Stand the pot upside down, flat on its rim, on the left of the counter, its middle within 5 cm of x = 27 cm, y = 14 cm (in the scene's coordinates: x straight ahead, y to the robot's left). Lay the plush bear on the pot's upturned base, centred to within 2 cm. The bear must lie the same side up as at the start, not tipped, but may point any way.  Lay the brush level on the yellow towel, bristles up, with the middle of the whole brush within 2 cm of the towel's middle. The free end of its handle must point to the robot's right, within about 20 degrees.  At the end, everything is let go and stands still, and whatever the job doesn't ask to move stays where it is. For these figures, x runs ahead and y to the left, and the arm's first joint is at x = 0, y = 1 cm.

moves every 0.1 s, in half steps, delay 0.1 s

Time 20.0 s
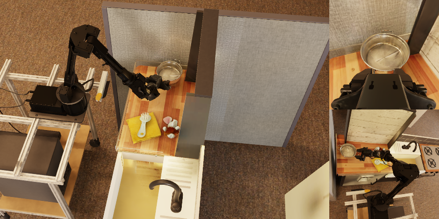C555 R493789482535557574411494546036

hold
R481470506
R464442511502502499490
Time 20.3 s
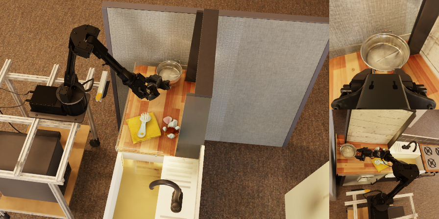C555 R493788482535557574411494546036

R459430515507508502490
R455444516510514512490
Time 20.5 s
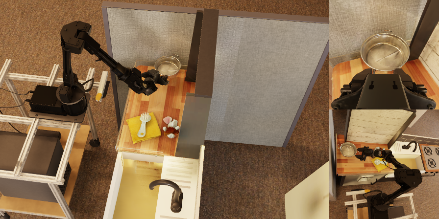C555 R490781483537556575412494548036

R456454513512518517490
R460458512515520521490
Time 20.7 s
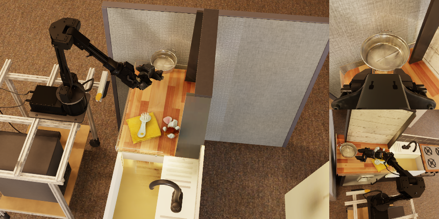C555 R486776484538555575416486553036

R476476510529536548490
R489494504541552573490
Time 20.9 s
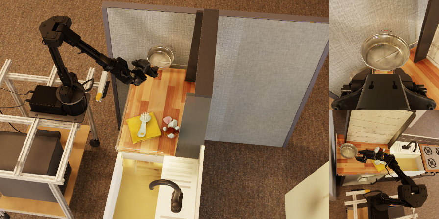C555 R482772485539553575424472559036

R494504502544558583490
R496504501544560583490
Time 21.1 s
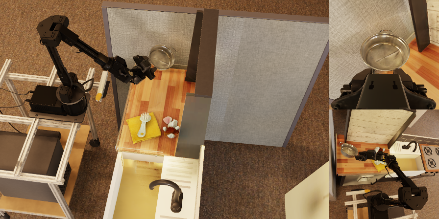C555 R481772486539552576449443565036

R496504499544558583490
R498504499544558583490
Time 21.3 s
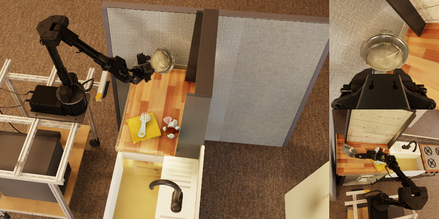C555 R479773486540551576485422560036

R498504501544560583490
R498506499544560583490
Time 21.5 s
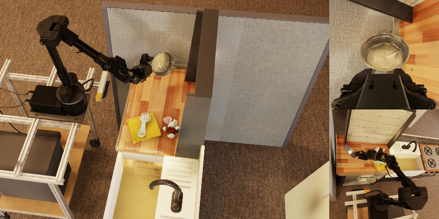C555 R478773487541550576522414545036

R498506499544560583490
R498506499544560583490
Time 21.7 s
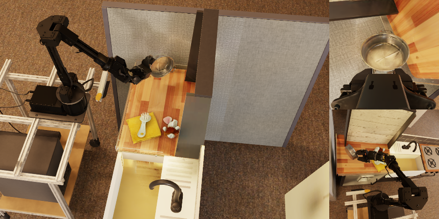C555 R477772488542550576556420522036

R498506499544560583490
R499504498544560583490
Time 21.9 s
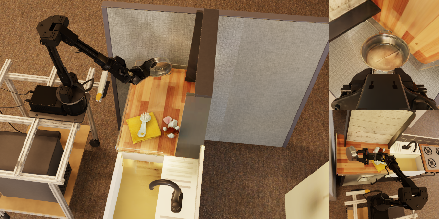C555 R476772489542550575580440495036

R499504498544560581490
R499506498544560581490
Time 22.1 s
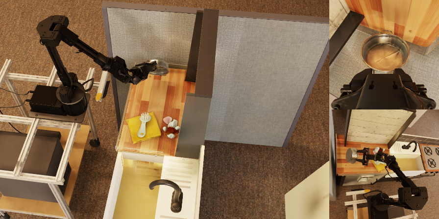C555 R476771490543551575590471468036

R522510512525534547490
R548516527506508513490
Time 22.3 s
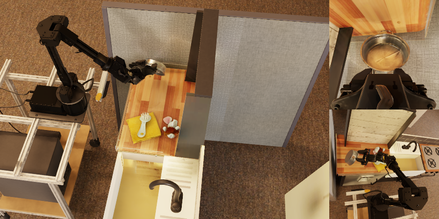C555 R477770490543551574587499450036

R553524530
R548526527
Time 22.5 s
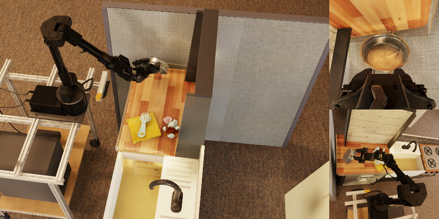C555 R481771493543551574586502449036

R521530506
R502532487
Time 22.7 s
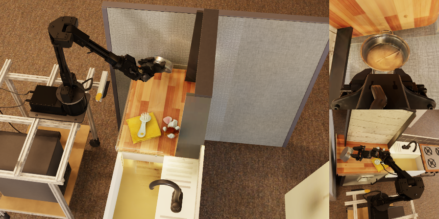C555 R484773496542551575586503449036

R491536469
R486536460500506500490
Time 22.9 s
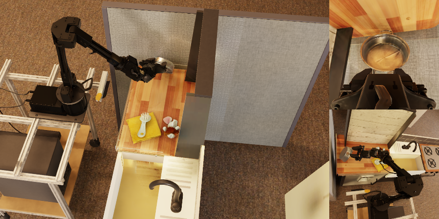C555 R485774495542551575587500451036

R482540455503508503490
R480548454502506506490
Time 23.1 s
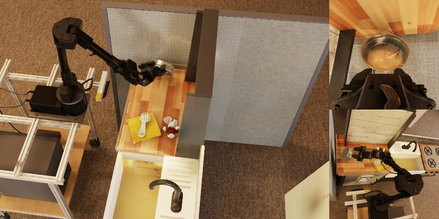C555 R484775493543549576587499451036

R480556456500506506490
R481562460500506506490
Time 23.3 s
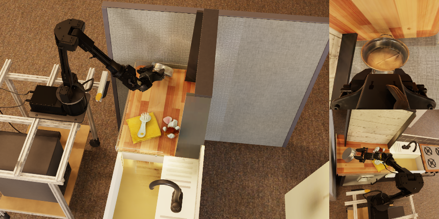C555 R483778489544547576587498451036

R481564466500506508490
R481562472501506510490
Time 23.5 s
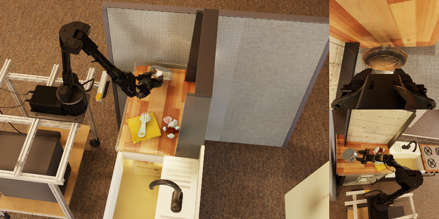C555 R482783486544548576587498451036

R486544481500506508490
R487538485502504506490
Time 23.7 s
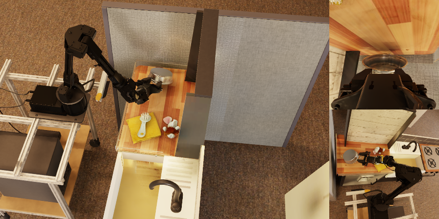C555 R481788483544549575586500450036

R488536487
R490532488502504508490
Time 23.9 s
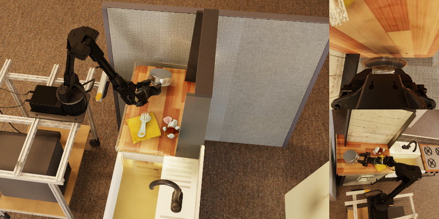C555 R480789483544548576587498450036

R489530491500504508490
R491528490499504504490
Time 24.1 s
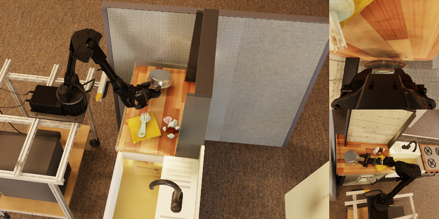C555 R480791482544548576587500450036

R493528492
R491524492502504506490
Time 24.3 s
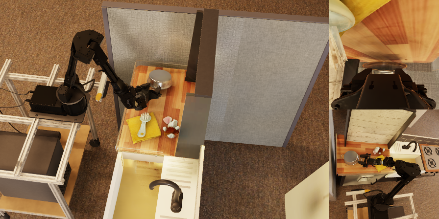C555 R480793482544548576587499450036

R491522492502504506490
R492524494
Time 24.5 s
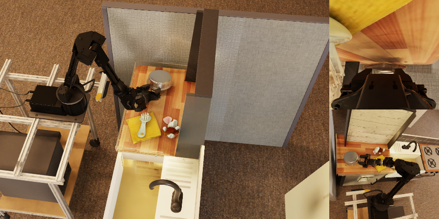C555 R480794482544548576587500450035

R492528494
R494524494
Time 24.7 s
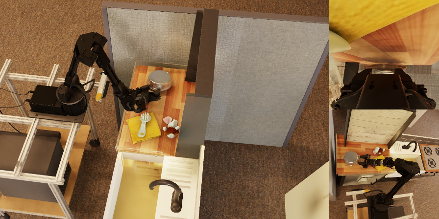C555 R479795481544547576587500450035

R492520494499502504515
R494514494499502502515
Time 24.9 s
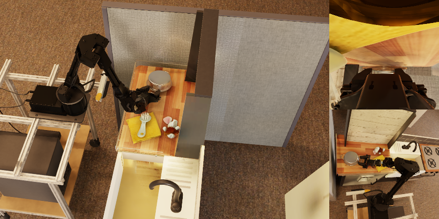C555 R479796481544547576587501450036

R496512493499504502513
R496510495
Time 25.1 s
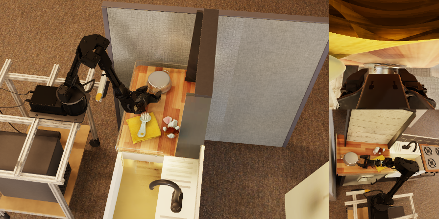C555 R479797481543547577587501450048

R494510495
R494508495
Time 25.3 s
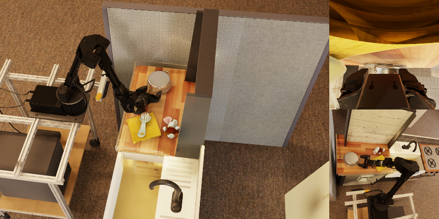C555 R479797481544547576587501450049

R498506494
R499504498
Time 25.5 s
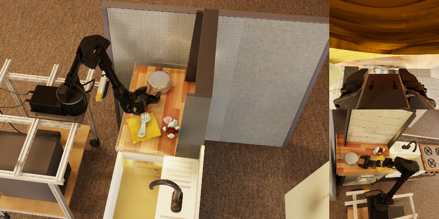C555 R479797481544548576586501449049

hold
hold
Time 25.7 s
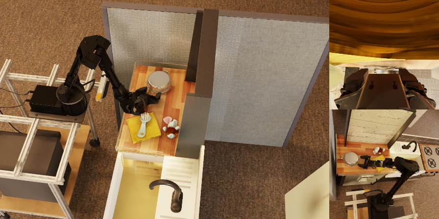C555 R479798481544548576586501449049

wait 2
R494476481498500501492
R489450464497498503493
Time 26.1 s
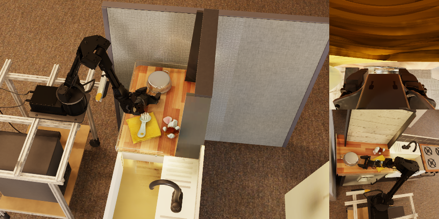C555 R478798480544549576586502449047

R504448451481500508495
R524452449467500508500
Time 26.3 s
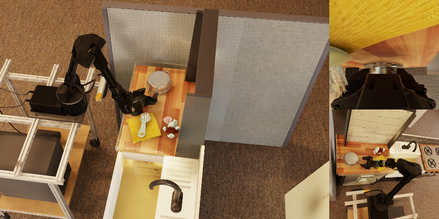C555 R476795477540553575586506449042

R534458454461496510500
R538458455461494510500
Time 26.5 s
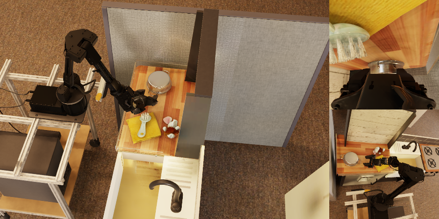C555 R477792472536563568586506449042

R540464459461494510500
R540466459461494510500
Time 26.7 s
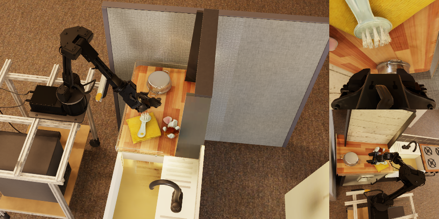C555 R480789467532574559585505448042

R540472460460492512500
R541478462462492512500
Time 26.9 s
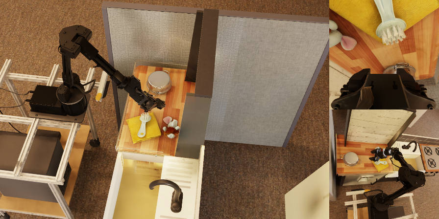C555 R483787462527583549586502449042

R539486465462492514500
R535494464464492517500
